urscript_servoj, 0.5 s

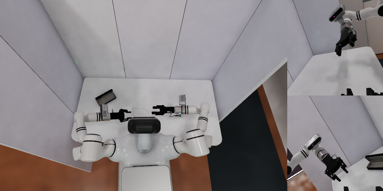R joints 15 113 -65 -65 -86 -103 111, 291 -79 241, 12 98 -19, 84 -19 -50, 55. L joints -6 -113 71 82 90 97 -77, 275 92 213, 16 -91 -37, -97 -8 -23, 33. Camera -183 6 1336, 48 -2 -88, -5 -100 -1
servoj([0.2630, 1.9636, -1.1310, -1.1326, -1.4929, -1.8012, 1.9430]) # right
rq_move(35) # right
servoj([-0.1094, -1.9655, 1.2429, 1.4234, 1.5746, 1.7006, -1.3423]) # left
rq_move(123) # left

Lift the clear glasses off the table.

servoj([0.1661, 1.9177, -1.0994, -1.3995, -1.5584, -1.7198, 2.4033]) # right
rq_move(70) # right
servoj([-0.0875, -1.9552, 1.4276, 1.8469, 1.9003, 1.5321, -1.2751]) # left
rq_move(161) # left
